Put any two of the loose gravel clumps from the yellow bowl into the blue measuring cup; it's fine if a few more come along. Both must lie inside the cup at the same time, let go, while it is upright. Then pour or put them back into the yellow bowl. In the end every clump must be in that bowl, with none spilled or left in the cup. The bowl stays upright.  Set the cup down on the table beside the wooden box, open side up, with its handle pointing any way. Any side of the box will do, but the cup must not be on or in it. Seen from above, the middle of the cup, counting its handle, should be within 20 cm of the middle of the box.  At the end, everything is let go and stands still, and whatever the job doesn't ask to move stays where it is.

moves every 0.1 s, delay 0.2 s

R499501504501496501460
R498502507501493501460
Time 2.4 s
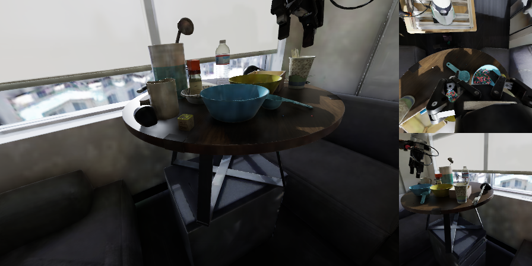C529 R559506349493594467414478454089e633432275

R495504517503483502460
R493506527505474503460
R489509541508462505468
R486512551510453506478
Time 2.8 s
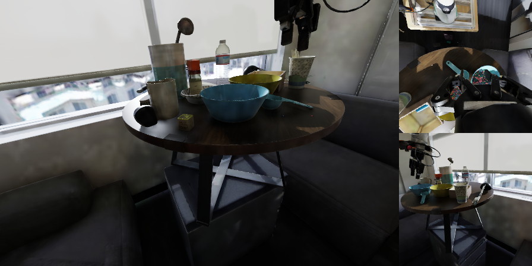C529 R559507351495594467421476443055e631433277

R484513558511448506488
R483513561512446506500
R483512560512446506500
R484511558511447507500
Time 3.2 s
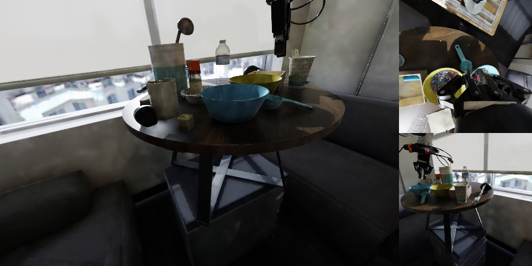C529 R554511367503597478466480408033e625434286

R485512557511447507500
R485515557511447507500
R486523554511451506500
R487531550511454505500
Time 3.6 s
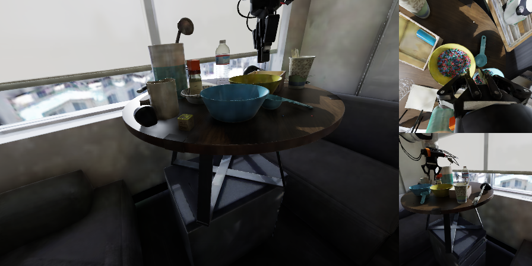C529 R550515380503599488513487402033e619436292

R490538541509464504500
R493543532507471503500
R498538521505481501500
R502532513504488500500
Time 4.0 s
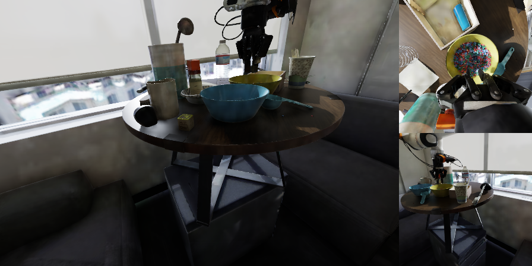C529 R546526392500600496551497414033e615438298

R503520508503494500500
R504512505503496500500
R504505505503497500500
R504501504503498501500
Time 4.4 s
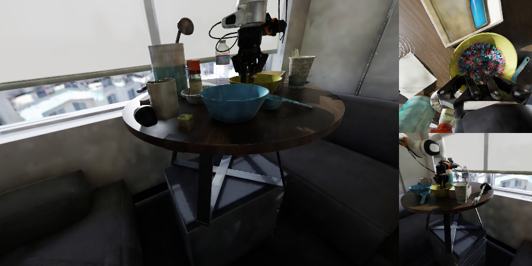C529 R545535394501600497557497418033e613440301

R504500504503498501500
R504500504503498500500
R504500503503498500500
R504500503503498500500
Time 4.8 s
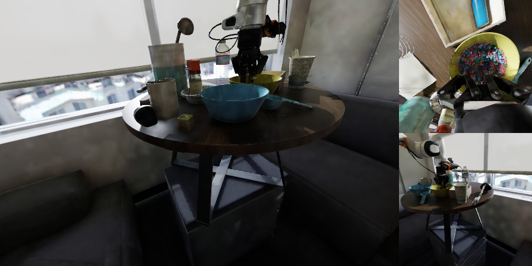C529 R545535394500600498558498419033e613440301

R504499502
R504498501
R504497499
R503497498
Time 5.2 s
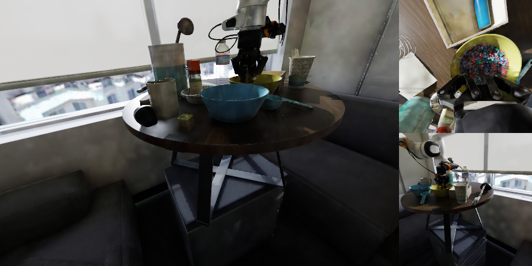C529 R545536396500600500559499419033e613440301

R502498498
hold
hold
hold
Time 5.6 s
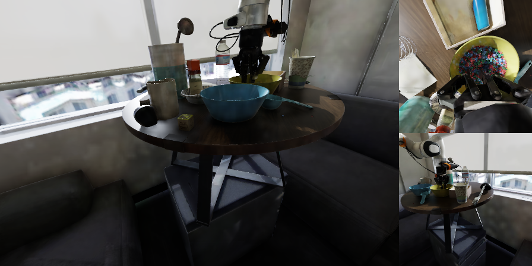C529 R546535395500600500559500420033e614439300

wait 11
R499501500
R499502500
R499504499
R499507499500501500500
R499510498
R500513498
R500516498
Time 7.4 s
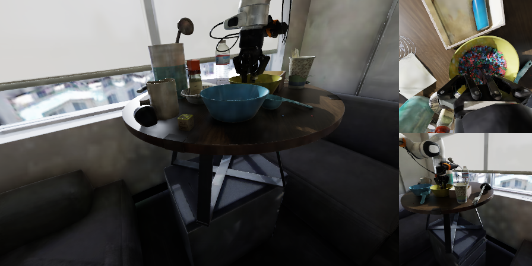C529 R546536395500600500559500420033e614439300

R499518499
R499517499
R500519498
R500519498
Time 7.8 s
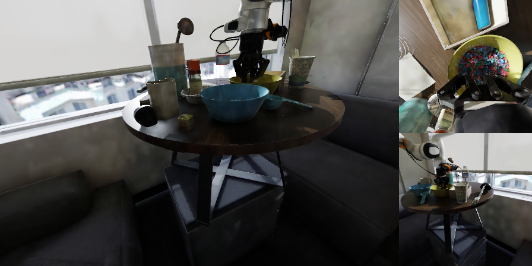C529 R546538395500600501559501420033e614439300

R500519497
R501519497
R501519497
R501519497
R501519497
R501519497
R501519497
R501515497
R500511496
R500503496
R499495496
R499492497
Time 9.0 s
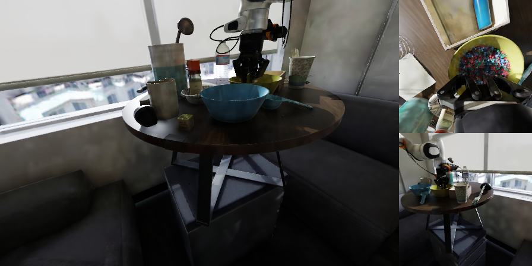C529 R546538395500600501559501420033e614439300

R498489497
R499492496
R499495495
R500499494
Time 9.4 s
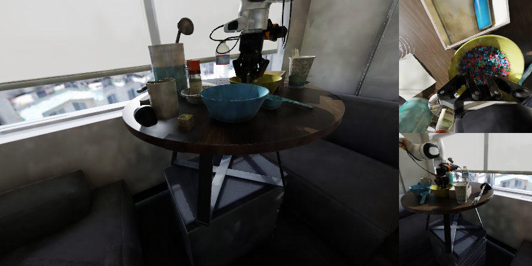C529 R546537396499600501559502420033e614439300

R500503494
R500507494
R500511494
R500515495
R499517496
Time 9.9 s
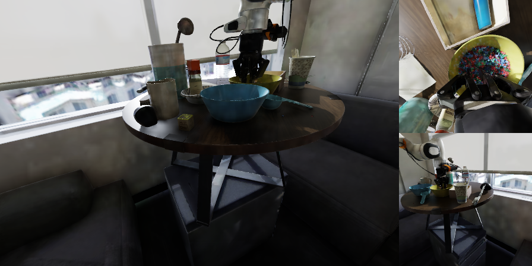C529 R546538395500600501559501420033e614439300

R498516497
R498518497
R498518497
R498518497
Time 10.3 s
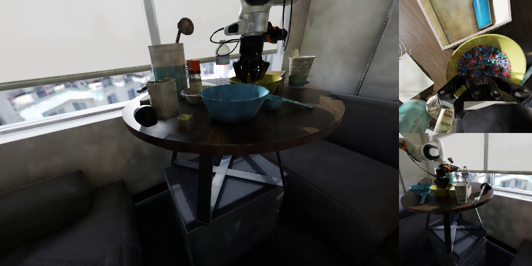C529 R546540395500600501559501420033e613439300

R498518497
R498518497
R498518497
R498517497
R498517497
R498517497
R499510498
R500504499
R500504499499501500467
R500504499499501500467
R500505499499501500470
R500505499499501500473
R500505499499501500473
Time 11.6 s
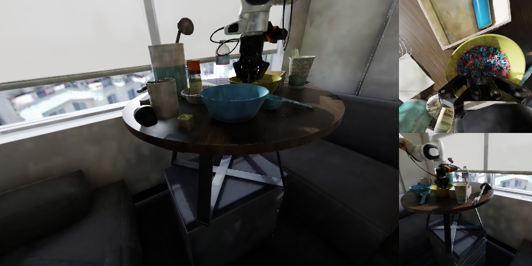C529 R546539395500600501559501420027e614439300

R500505499499501500473
R500505499
R500505499
R500504499
R500504499
R500502499
R500499499
R499486499
R498474499
R497459497
R496446495
R497448494
R497454492
